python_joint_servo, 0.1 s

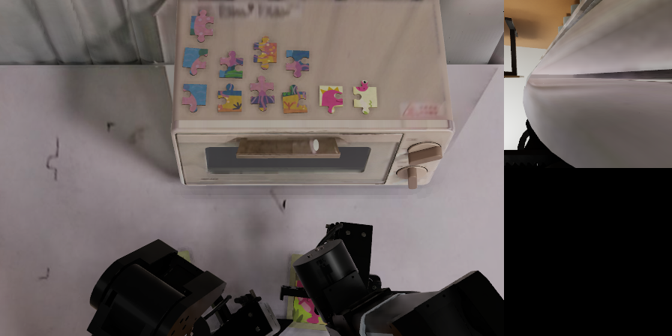R joints 28 108 35 8 18 34, 310 -135 27, 48 -9 -87, 16 99 -1, 6. L joints -39 149 31 94 25 14, 262 -49 12, 40 -84 -37, 90 43 1, 0. Camera 7 3 1112, 41 -1 -91, -3 -100 0
right.servo_j([0.490, 1.885, 0.615, 0.137, 0.308, 0.593])
right.gripper.move(0.006)
left.servo_j([-0.679, 2.608, 0.543, 1.648, 0.442, 0.247])
left.gripper.move(0.000)

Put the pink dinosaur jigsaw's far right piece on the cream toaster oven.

right.servo_j([0.490, 1.885, 0.620, 0.137, 0.308, 0.593])
right.gripper.move(0.000)
left.servo_j([-0.678, 2.612, 0.542, 1.630, 0.433, 0.246])
